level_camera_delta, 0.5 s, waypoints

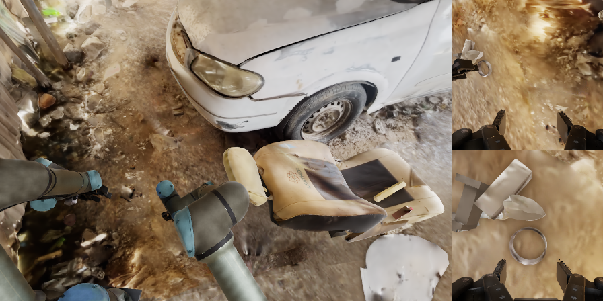R -249 1217 535, 2 100 3, -86 4 -52, 63. L -567 1019 537, 40 91 7, -91 41 -8, 64. Camera 1171, 0 78 63, 100 0 0

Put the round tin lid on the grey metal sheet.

R508521495500503499501 L500500500500500500499
